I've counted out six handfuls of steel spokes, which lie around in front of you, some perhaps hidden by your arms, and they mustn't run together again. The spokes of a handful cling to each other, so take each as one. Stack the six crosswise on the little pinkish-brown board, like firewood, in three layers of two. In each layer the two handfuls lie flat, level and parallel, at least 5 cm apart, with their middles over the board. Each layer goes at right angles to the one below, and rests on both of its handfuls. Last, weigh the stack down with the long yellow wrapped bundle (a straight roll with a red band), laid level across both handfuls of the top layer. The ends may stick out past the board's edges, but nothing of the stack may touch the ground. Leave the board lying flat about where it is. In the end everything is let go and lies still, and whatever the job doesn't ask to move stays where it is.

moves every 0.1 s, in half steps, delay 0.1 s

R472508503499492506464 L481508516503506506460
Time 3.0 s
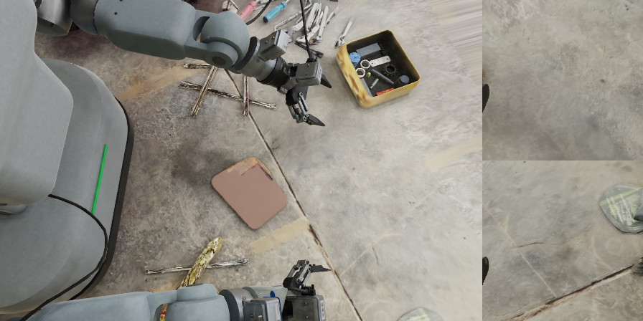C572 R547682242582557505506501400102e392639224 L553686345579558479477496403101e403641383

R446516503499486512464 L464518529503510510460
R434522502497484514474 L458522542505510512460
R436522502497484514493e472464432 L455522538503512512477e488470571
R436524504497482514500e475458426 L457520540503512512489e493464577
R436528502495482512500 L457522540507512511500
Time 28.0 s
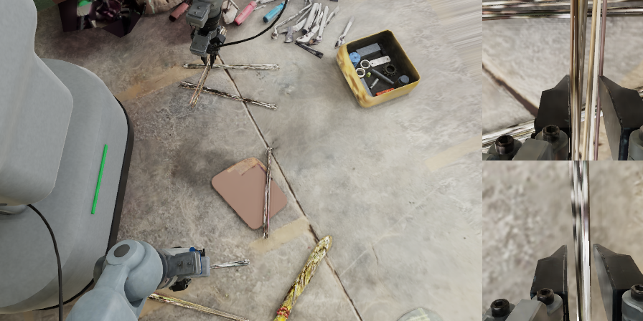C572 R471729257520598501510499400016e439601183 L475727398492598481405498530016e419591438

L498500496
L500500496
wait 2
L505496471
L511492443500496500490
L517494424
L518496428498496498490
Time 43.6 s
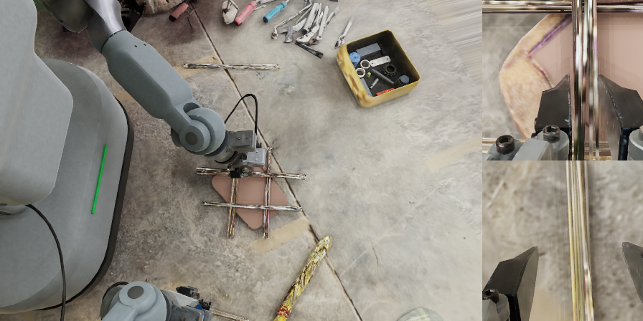C572 R471737233519598493474499404049e422603179 L508737320537593495493498400016e416642383

hold
hold
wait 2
R497514494 L498502500500500500520
R495528488 L500504500500500500520
R495528488500502500482 L500504500500500500516e526492522
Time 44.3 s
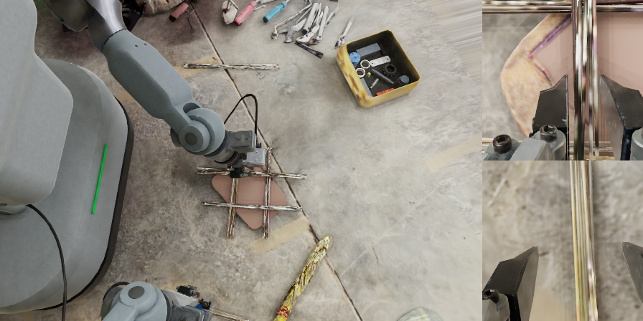C572 R471740233519598494474499404049e422603179 L507737320537593496493498400029e418641384

R497520494500502498482 L502502500500500500505e533488527
R500510498500500498460 L506498503
R498504500500498500465
R500500498500500500478
R502500500500500500485
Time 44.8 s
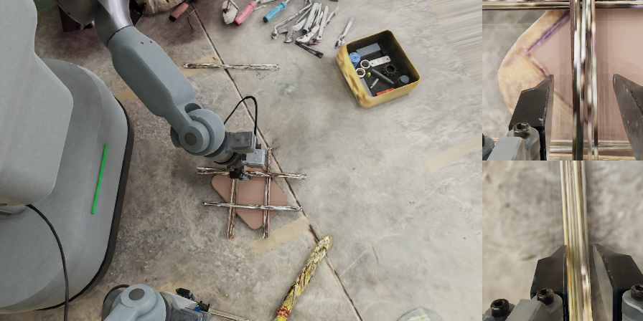C572 R470743232520598494473500404016e422604180 L507738320537593496493498400033e421640387

R502500500500500500485
R500500498500500500485
R500480498 L502478502
R502460500 L500458500
R516432525 L504434522
R531416551 L502420546e513466575
R524442546 L505446538e520470560
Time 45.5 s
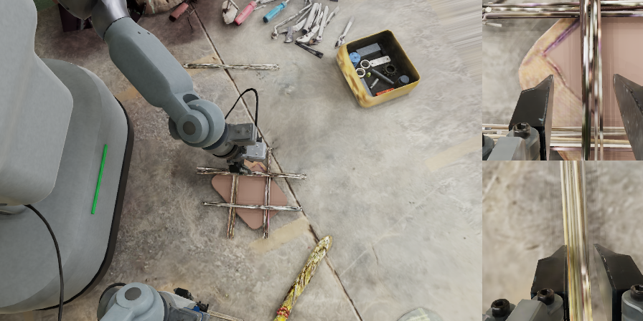C572 R472732235518598493473499404016e422601178 L507727326535593496494498400033e420639391

R512478519 L510476503
R500498496 L495498486
R500498496 L497500494
R500498496 L498500496
L498500496
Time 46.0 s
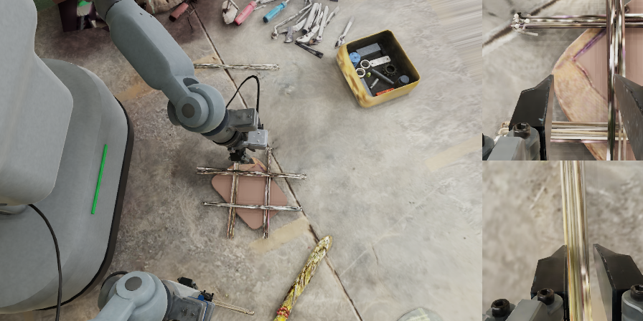C572 R473729238519598495473500404016e423601178 L508724327537593496493499400033e422636397

hold
hold
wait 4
R514494523500484500490 L494498527500500500516
R530488545500470500490 L489494555500498502516
R542488564500464498490 L489498577502498504511e508458568
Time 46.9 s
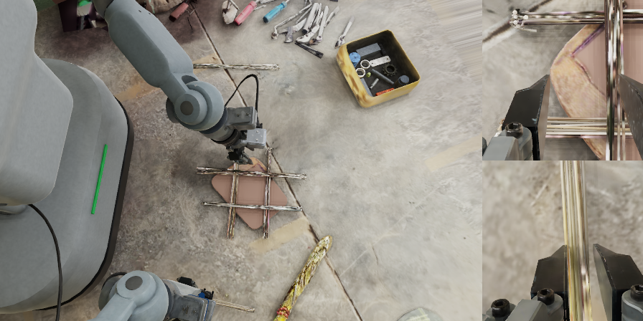C572 R475728241519598496484499401016e425601179 L506724331536593496494498400046e422633401

R542492562500464498490 L490498571e516452571
R539498559500464500490 L495500573502500502500
R543498556500464500490 L490502567
R543498558502464500490 L488504571500498502500
R541500559502464498490 L489504573500498504500e509448553
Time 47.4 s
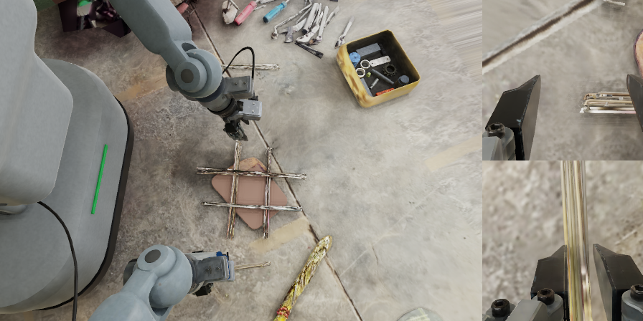C572 R485726258519598503518500402016e436605185 L503724349534594496494498400048e422622415

R541500557500466498490 L491504573e515446551
R539502559500466500490 L495504573504500502500
R543500558500464500490 L488508569502498504500
R543502554500464500490e576484539 L486508572
R541502555500464498490e582476543 L489510579502498504500e503452536
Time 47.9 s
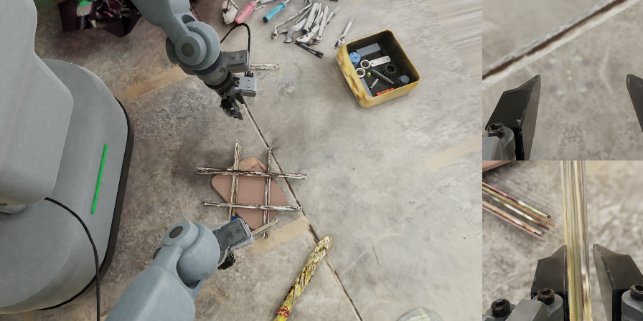C572 R494726273517598510548501412016e449606193 L500726366531595496495497400048e422611426

R545502552498464498490 L489510577e507452532
R541506553498464500490 L493510577502498504500
R543506554500464498490 L489510575
R543506552500464498490e580464563 L487514576502498504500
R541508553498464500490e585456573 L489514577
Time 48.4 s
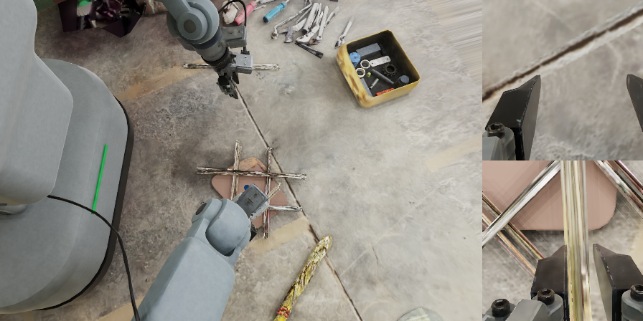C572 R503727289513598516575501434016e466601206 L496729383527596496496497400048e421601433

R549508550498464498490 L491514577502498504500
R547510548498466498490 L489514579
R542514544498468498490e556470581 L491516575
R538512541498472498490e549468580 L492516565504498502500
R534510525498478498490 L493514551
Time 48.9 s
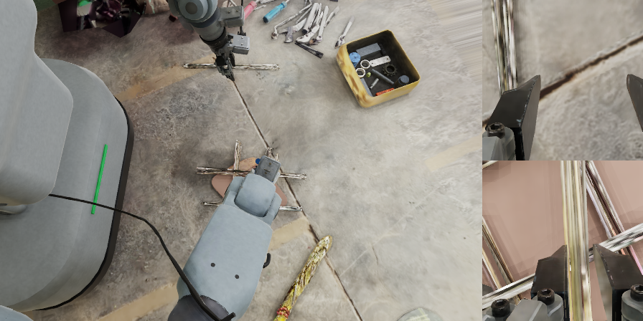C572 R512730303508598519591500460016e481594224 L494732399525597497497497400049e421595436

R528512518498478498490 L494514541502500504500
R522512518500476498490 L493514537
R518508518500480498490 L497510532e510492503
R515506509498488498490 L500504522502498502500e512490503
R511508509500484500490 L502504520
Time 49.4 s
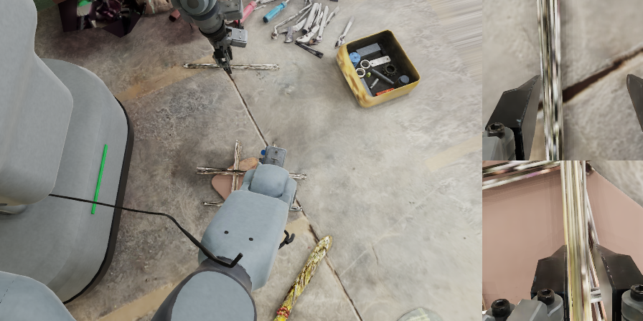C572 R516732307505598519597499476016e486592235 L492735405523597497498498400049e421594436

R509508511500478500490 L504506518
R513510507500476498490 L500510518500500502500
R511510507500484500490 L501512512
R508512501498492500490 L503512512502500502500
R506508501 L501508508
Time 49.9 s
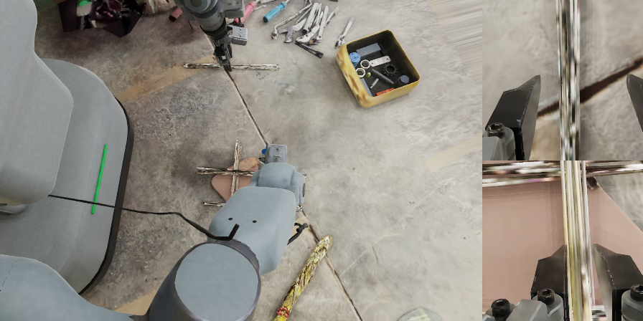C572 R518734309502598520600499491016e487592240 L492738408521598497498498400049e422594436

R498504502e496510496 L503502506
R496502504e495510494 L503498506
R496502504 L505498506
L505498506
L502500504
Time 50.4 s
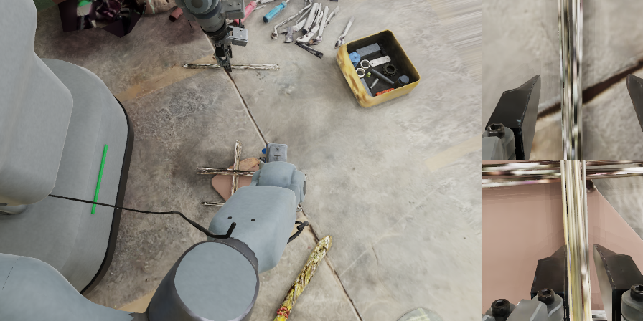C572 R518735309502598519600499492016e486593241 L492738408521598498498498400049e423595436

hold
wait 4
R500502500502500500520 L500512504
R500504500502500500520 L501526506
R500502498500500500516 L498528502500498500483
R502500498500500500505 L500520502500498500483
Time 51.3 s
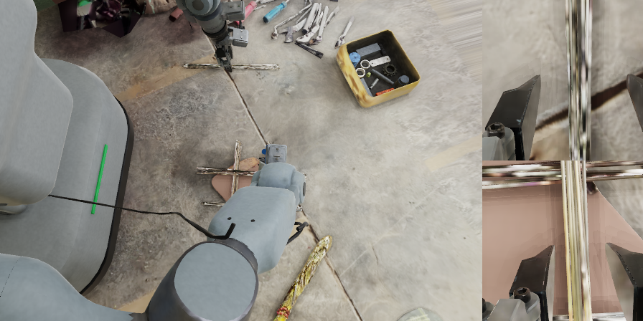C572 R518735310502598520600499492034e486593240 L492742409521598498499499400044e423597435

L502510500500500500460
Re495508492 L502502500500500500464
Re495508492 L500500498498500500476
L500500498498500500484
L500500498500500500484
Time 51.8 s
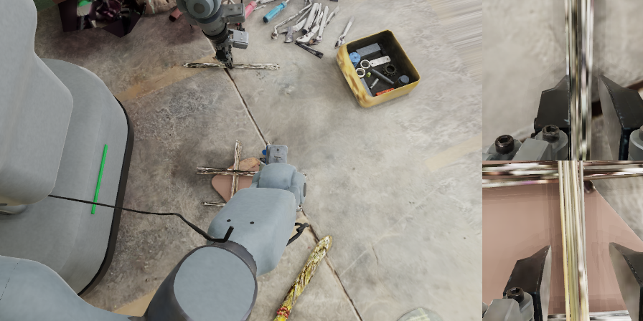C572 R518735309502598520600499492034e486594239 L492743409521598498499498400016e423598434

L500500498500500500484
R500480500 L500480498
R500460500 L500460498
R500434476 L506434473
R498418452 L509420445
